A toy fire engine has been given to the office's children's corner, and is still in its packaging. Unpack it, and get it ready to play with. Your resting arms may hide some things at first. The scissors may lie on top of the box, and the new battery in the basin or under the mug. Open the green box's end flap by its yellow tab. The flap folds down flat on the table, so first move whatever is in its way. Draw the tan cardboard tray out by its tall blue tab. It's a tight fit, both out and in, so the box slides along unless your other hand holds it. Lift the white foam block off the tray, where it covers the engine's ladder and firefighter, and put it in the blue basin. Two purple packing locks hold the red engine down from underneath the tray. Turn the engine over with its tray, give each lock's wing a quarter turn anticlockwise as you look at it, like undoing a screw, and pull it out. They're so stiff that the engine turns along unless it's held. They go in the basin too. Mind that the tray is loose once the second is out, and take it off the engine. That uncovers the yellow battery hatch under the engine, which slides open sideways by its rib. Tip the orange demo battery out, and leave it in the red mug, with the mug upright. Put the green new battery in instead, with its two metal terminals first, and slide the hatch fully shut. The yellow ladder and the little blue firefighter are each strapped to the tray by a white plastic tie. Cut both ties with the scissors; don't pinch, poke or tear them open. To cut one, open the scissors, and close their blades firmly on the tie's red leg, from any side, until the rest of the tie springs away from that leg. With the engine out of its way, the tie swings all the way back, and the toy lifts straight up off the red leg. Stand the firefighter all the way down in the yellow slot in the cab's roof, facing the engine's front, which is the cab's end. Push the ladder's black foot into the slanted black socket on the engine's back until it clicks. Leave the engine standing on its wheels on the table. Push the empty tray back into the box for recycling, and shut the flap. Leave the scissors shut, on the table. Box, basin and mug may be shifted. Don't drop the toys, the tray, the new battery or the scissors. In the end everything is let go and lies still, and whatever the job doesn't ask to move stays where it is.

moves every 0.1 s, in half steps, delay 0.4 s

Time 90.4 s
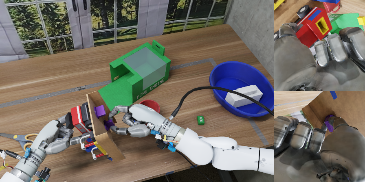C553 R481663340411544485525520405005e622635290 L464658335596524515478529593049e405623211

R535494509 L492492506500498500490e509510492
R526498512 L487492509
R524500511 L484490510
R523502507 L499486504
R522504509 L499488502
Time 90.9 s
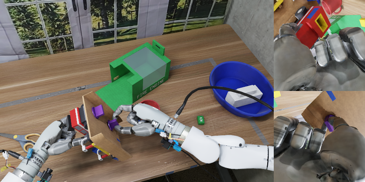C553 R485661340412544483526514404004e626631290 L466658334596524514480529594048e406624210

R519506508 L499486502
R519508508 L499486502
R520506510 L501486502
R520506510 L501486502
R516508509e505500489 L501486502
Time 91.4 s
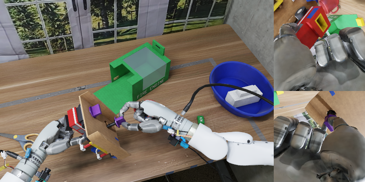C553 R490659341412544483526514404003e629626290 L464659335596525515477530593047e406625209

R510510507e501506490 L501486502
R506510506 L501486502
R505508506 L501486502
R503508503 L499490502
R501506502 L500492500
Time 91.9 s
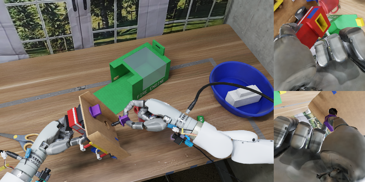C553 R493658342412544483526514404003e630624289 L464659335596525515477530593047e407625209

R501506502 L500492500
R501506502 L500494500e505506497
R503506503 L502494501e505506497
R503506503
R501506502
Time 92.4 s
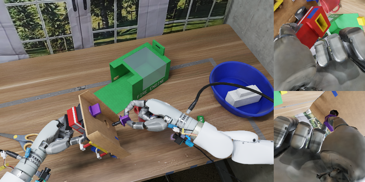C553 R494659343412544483525514404003e630625288 L464658335596524516477529593047e407625209

R501504502
R501504502
R501504502
R501504502
R501504502
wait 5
R513508525495506494500
R526516552489510488500
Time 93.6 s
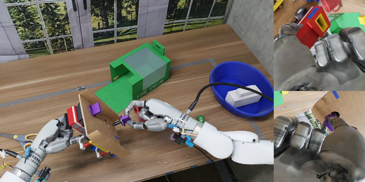C553 R494659343412544484525514404003e631624288 L464657335596524516478529593047e407626209

R533516564486512485500
R520504544493508489500
R523502541493508489500
R530506551486510490500e507486498
R537508564487514488500e506486500
R526504546492510491500
R530504540492510491500
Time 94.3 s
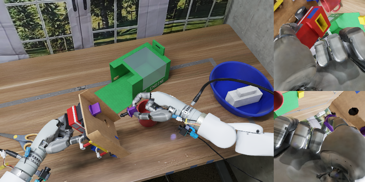C553 R500664354415551486517502402003e632620290 L464657335596524516478529593047e407626209

R537502549488514490500
R545502560487516488500
R528496540492510493500e502500494
R530496538492510493500e502504492 L495518496497500510490
R542500546487514494500 L490536493494500519490
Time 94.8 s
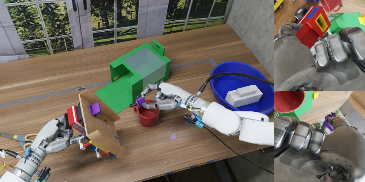C553 R508667366418557489507490401003e633617290 L464657335596524516478529593047e407626209

R553500558486518492500 L485544489492498525490
R538498541492512493500 L490530493495498517490
R538494539492512493500e501502496 L492528491495498517490e502494486
R548498542488514492500e500506494 L488536492494498521490e503496484
R560498552486518492500 L484540491493498523490
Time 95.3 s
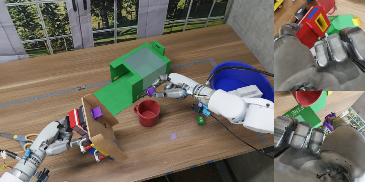C553 R517668378421561491494478403003e634614291 L463662334593532515475529592047e406624209

R541494538491512495500 L489528495497498516490
R542494534491512495500 L492528493497498518490
R552496537487514494500e499510498 L488536490494498521490
R566496545488518492500e494516498 L486542490492498525490e505500483
R545492532492514498500 L492530493495498517490e515516479
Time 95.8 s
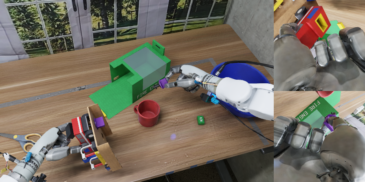C553 R529669389425566494479468408003e634613291 L460671332585550514468528591047e405620206

R546496529491512495500 L495516496498498508490
R554502529487514494500 L496514499
R569496540486518492500e493506510 L496520499498498506490
R548494529491512495500e492514506 L496516499
R544492526492512498500 L498510501e512520493
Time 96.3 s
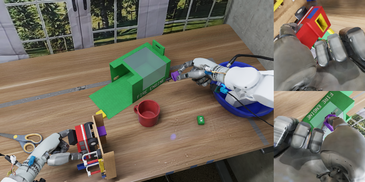C553 R541669396428569496467460415003e633614292 L458679330576563513463527589047e406619204

R557498526489514495500 L501512498e515524492
R572500530486516492500 L496514501
R549498523492512493500 L493512502
R549502519492512493500e493508510 L498510501
R557508517490512493500e490508512 L498512501
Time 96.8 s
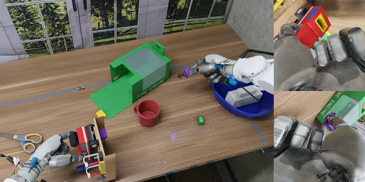C553 R555670403431572497454453424003e632614294 L458682329575565513462527589047e407621203

R570506523488516492500 L498514501
R549500519493512496500 L498512501
R548504515492510493500 L498510499
R560510514488512492500 L496508499
R574512518488516490500 L496508499
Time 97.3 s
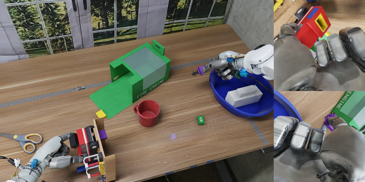C553 R569672407436576497444450434003e631614297 L458684330575565513462526589047e408624203

R550508513492510493500 L496508499
R549510511492510491500 L496508499
R561512512491512489500 L496508499
R572516511489514488500 L496508499
R548510508492510493500 L496508499
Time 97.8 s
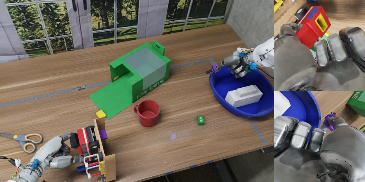C553 R583675411440580497434449445003e629611301 L458684330575565513462526589047e409624203

R550512507492510491500 L496506499
R560516508493512489500 L498504499
R571522507491514489500
R545516503492508491500
R544522505492508491500
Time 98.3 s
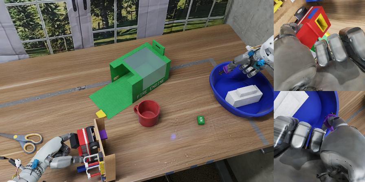C553 R597678413447584496425451456003e627609305 L458685330575565513462526589047e409624203

R551530505493510489500
R553530504493510489500
R529536500495506494500
R510540501
R504542499
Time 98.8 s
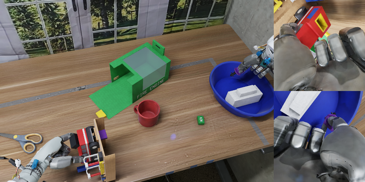C553 R611683415454589495417456466003e625608309 L458685330575565513462526589047e409624203

R505526497
R503520497
R500520500
R498522499
R500518500
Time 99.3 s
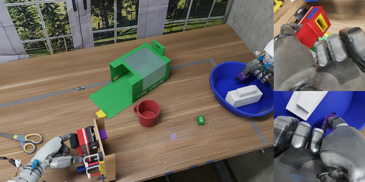C553 R617691416457590495414458470003e622611311 L458685330575565513462526588047e409624203

R502516501
R501518498
R501518498e499496504
R499514498e499494504
R504504501
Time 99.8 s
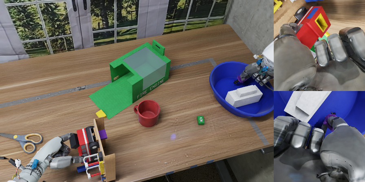C553 R617696416457590495414458470003e621612311 L458685330575565513462526588047e409624203

R504498501
hold
hold
hold
hold
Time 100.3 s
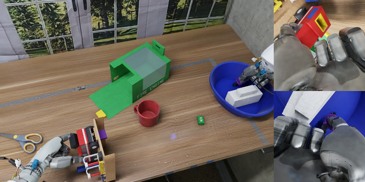C553 R616699415458590494414458470003e621613311 L458685330575565513461526588047e409624203

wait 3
R499500502500502500530 L500502500
R499500502500502500530 L500504500
R500500500500500500519
hold
R512472502
R522446503
R497440497498498506500
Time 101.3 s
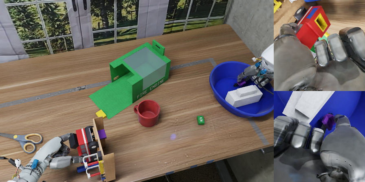C553 R617699415458590495414458470026e621612311 L457686330574565513461526588047e409625203

R458450485496492513500
R456472487496492513500
R460478488497494511500
R445484481496492513500
R430482477495490515500
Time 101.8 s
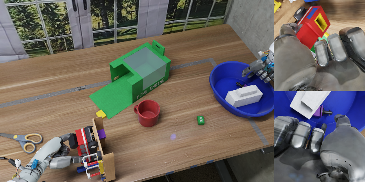C553 R615689414453588492417453469028e624608310 L457686330575565513461526588047e409625203

R453488482495494509500
R454488480495494511500
R442486476494492513500
R431484473495490515500
R452490479497494510500
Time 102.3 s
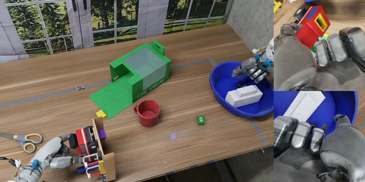C553 R604685410446583486424444466028e626605309 L457686330575565513461526588047e409625203

R454492478495494509500
R446490473495492511500
R432488469493490515500
R452492479495494511500
R454494478495494509500
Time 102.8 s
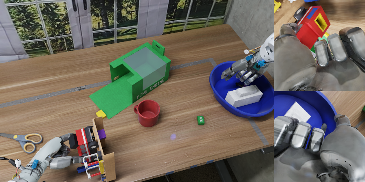C553 R590682404438576479433435464028e626605309 L457686330575565513461526588047e409625203

R442492472493492510500
R428490468492490514500
R448492478495492511500
R451494477495494509500
R442494472495492511500
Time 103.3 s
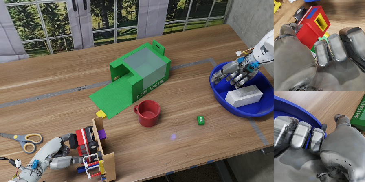C553 R576679397433568471443427463028e626606309 L457686330575565513461526588047e409625203

R429494466492490512500e496498507
R451496477495494509500e498492508
R454494478496494507500
R447494474495492509500
R431494464492490512500
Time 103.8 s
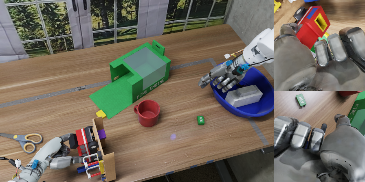C553 R563678391429560463452420464028e625607309 L457686330575565513461526588047e409625203

R449496474493492508500
R451496475493494508500
R442496472495492511500
R431494464492490512500e490500512
R452498473493494508500e495492511
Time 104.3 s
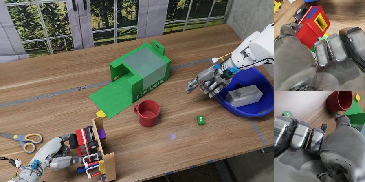C553 R549676384426551456461415465028e623608311 L457686330575565513461526588047e409625203

R457500476496494507500
R448500472495492509500
R431496464492490512500
R450500472493494508500
R452500473493494508500e490496514
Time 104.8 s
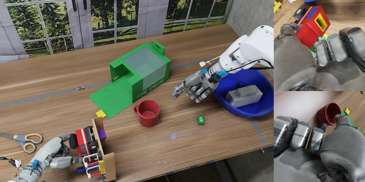C553 R536675377425542449471410468028e621609314 L457686330575565513461526588047e409625203

R445500469493492508500e487496515
R437500466493490510500
R453500475494494506500
R451498475493494508500
R446498471493494510500
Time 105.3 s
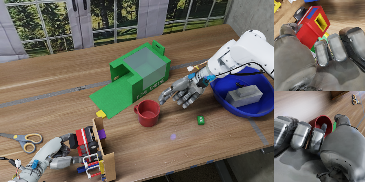C553 R521674369425532441482406472028e617611316 L457686330575565513461526588047e409625203

R434498463492492512500e476506516
R454502473493494508500e485496514
R454504478494494506500
R444502472493492510500
R433498465492492512500
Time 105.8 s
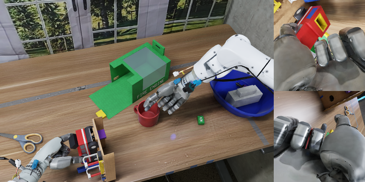C553 R507673362427521435492403477028e612614319 L457686330575565513461526588047e409625203

R453500475495494509500
R462502480496496507500
R464504481496496507500
R464502481494496506500e482500511
R472502483494496505500e484496510
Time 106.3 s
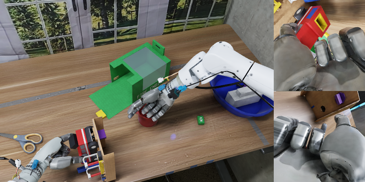C553 R495672356429513431501402481028e607616321 L457686330575565513461526588047e409625203

R480504490498496501500
R484502491499496504500
R485500493
R485502493
R484502491497498503500
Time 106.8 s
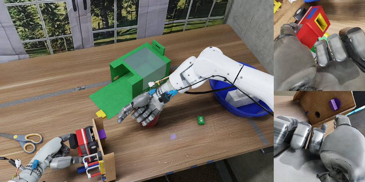C553 R487672352431506428507401485028e603618323 L457686330575565513461526588047e409625203

R484502491
R489504495
R495504496
hold
hold
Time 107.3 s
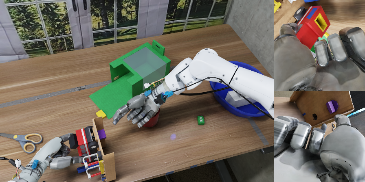C553 R483672350432504427510402486028e601619324 L457686330575565513461526588047e409625203

hold
R483504480496500501500
R469504465492498500500
R467504463494498500500
R473500473496500501500
R480500477
R481498480
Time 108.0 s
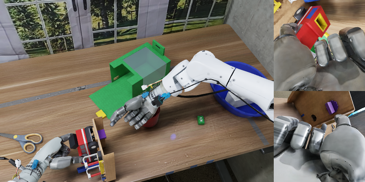C553 R480672348432502427510401488028e600620324 L457686330575565513461526588047e409625203

R486498485
R486496483
R486496479
R484494478e496496505
R486494483e496494505 L502496501
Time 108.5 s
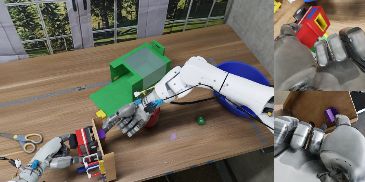C553 R475673342432500427510401491028e597623323 L457686330575565513461526588047e409625203

R489496488 L504496501
R490496491 L504496499
R494494494 L504496499
R494494494 L504496501
R494494494 L504496501
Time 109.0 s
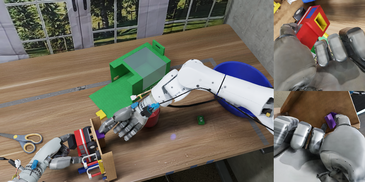C553 R473673339432500427510401491028e596623323 L457687330574566513461527588047e409625203

R494494494 L504496499
R494494494 L504496499
R495494496 L504496501
R495494496 L504496501
R497496497 L504494499
R497496497 L504494499
R496496499 L504494499
R498496499 L504494501
R498496499 L506494502
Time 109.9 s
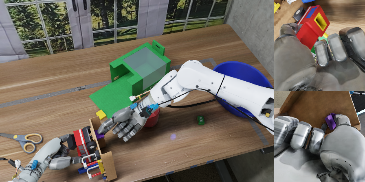C553 R472673338432500427510401491028e596623323 L457687330574566513461527588047e409625203

R498496499 L506494502
R498496499 L504494501
R498496499 L504494501
R498496499 L504494501
L504494501
L504494501
L504496501
R499498502499500502471 L504496501
R499498502499500502471 L504496501
R501502502500500500494
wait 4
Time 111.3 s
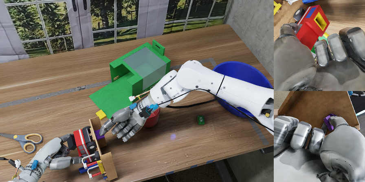C553 R472673338432499426511401491006e596624323 L457686330575565513461527588047e409625203

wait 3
R499502502515502505498
R499502502533502510498
R501502498540502512498
R501504496542504513498 L503502497
R501504496542504513498 L504504495
R501504496540504512498 L506504495
R501504496540504512498 L506504495
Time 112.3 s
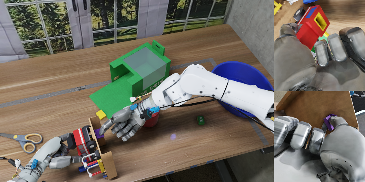C553 R471672338431507428517405475006e601625320 L457686330574566514461526588047e409625203

R503504497540502512498 L506504494
R504506495540502512497 L506504494
R504506495540504512497 L506506494
R506508495540504512497 L506506494
R505508497538504512497 L506504494
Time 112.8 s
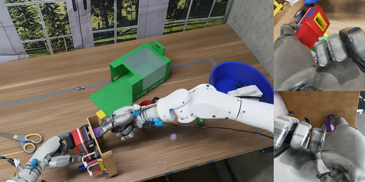C553 R471672338428521434526420446006e610627312 L456685331574566515460525588047e409625203

R507508498538504512497 L506504495
R507510498536504511497 L504504495
R507512498536504511497 L504504495
R504512499536506511497 L503504497
R504510499536506513497 L501504498
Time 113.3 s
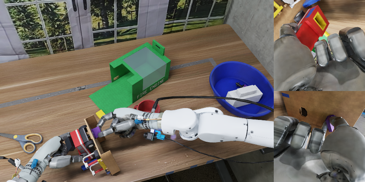C553 R471671338422533446532448421006e615630305 L457686331574566514461526588047e409625203

R504510499536506513497 L501504498
R503510497534504512497 L501504498
R503510497534504512497 L499506498
R502510499536504513497 L499506498
R503510497536504513497 L498504499
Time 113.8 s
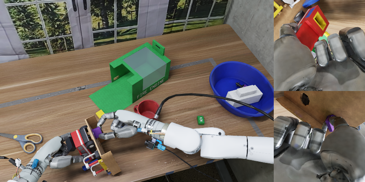C553 R471671338417540462534482408006e616635299 L458685330575565513461526589047e409625203

R501510498519502506497 L498504499
R501510498 L498506499
R501508496e501506490 L496504499
R501508496e501506490 L496504499
R501508496 L496504499
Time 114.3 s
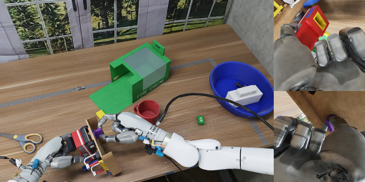C553 R472671338411539477531516406006e612640296 L458685330575565513462526589047e409625203

R501508496 L496504499
R501508496 L496504499
R501506498 L496504499
R501506498 L498504499
R501506498 L498504499
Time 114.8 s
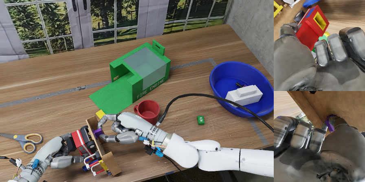C553 R472672338411539478531517406005e612641295 L458686330575565513461527588047e408625203

R501506498 L498502501
R501504498
R501504498
R501504498
R501504498
R501504498
R501504498
R501504498
R501504498
R506508502495500503498 L503502503498500506490
R511510503488500505498 L507502504495500511490
R513512504486500506498 L511502505494500513490
R513510504486500506498 L513500506493500515490
R514512502486500506498 L511500505494500513490
R515512500486500506498 L511502503495500511490
R515512500489500503498 L506502502496500505490
R515512500491500501498
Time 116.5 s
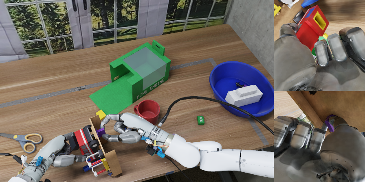C553 R474673339409534475529510405005e612642294 L460686331569572510459527587047e407623204

R516512501494498500498 L501504498e508512494
R519510506 L498504499e508512494
R517510507 L494504500
R517510512 L491504501
R521510515 L489504503
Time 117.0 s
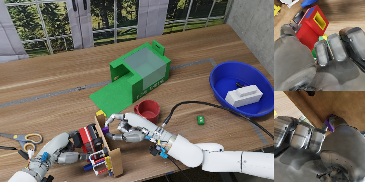C553 R477674340408528473529503404005e612642294 L461686332566575508458527587046e407622205

R521508515 L486504504
R516508515 L486504504
R512508514 L484506504
R510508514 L484506504
R510508514 L484506504
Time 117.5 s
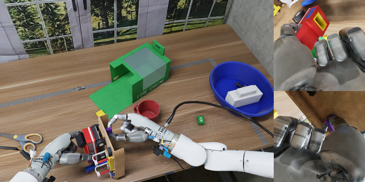C553 R479674340408527471531502405005e613641294 L463686331567574507460528587046e407624205

R510508514 L484506504
R510508514 L484506504
R510508514 L484506504
R510508514 L484506504
R510508514 L484506504
R510508514 L486506504
R510508514 L486506504
R510508514 L486506504
R510508514 L486506504
R510508514 L486506504
R510508514 L486506504
R510508514 L486506504
R510508514 L486506504
R511506512506504500498 L487504502
R509504511511504503498 L487502500
R506504508510504503498 L485500500
R501494504505502506498 L495492496
R501492504 L491492495
